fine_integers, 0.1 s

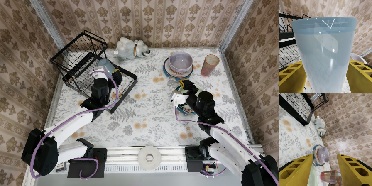R 292 -173 214, 86 47 -18, 35 -30 89, 56. L 363 177 244, 97 -6 -21, 2 -93 35, 75. Camera -162 8 948, 50 2 -87, -1 -100 -3
29165,-17303,21372,14773,15616,17040,5582,36320,17697,24427,22288,3441,17731,7532

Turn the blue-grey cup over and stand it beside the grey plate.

25940,-13987,22117,10958,16894,17918,5628,35327,14854,28141,20406,3510,15325,5490
